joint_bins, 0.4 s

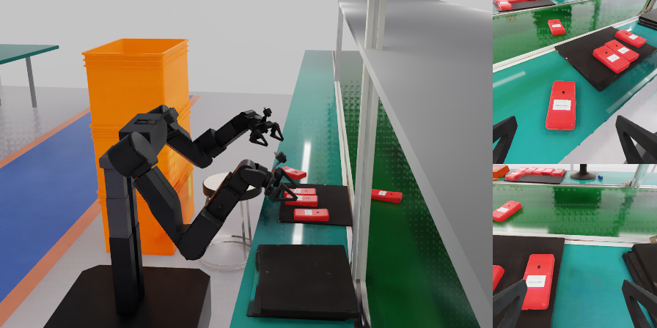R joints -36 8 0 -109 -7 -2 80, 659 -239 135, 91 -1 -41, -1 -100 1, 100. L joints 28 -45 4 103 71 -23 -71, 581 306 135, 69 -57 -46, -64 -77 0, 99. Torso joints 180. Base. Camera 620 -1812 803, -7 94 -34, 100 7 0

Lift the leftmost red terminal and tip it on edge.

128 128 128 128 128 128 128 252 128 128 128 128 128 128 128 253 128 145 127 128
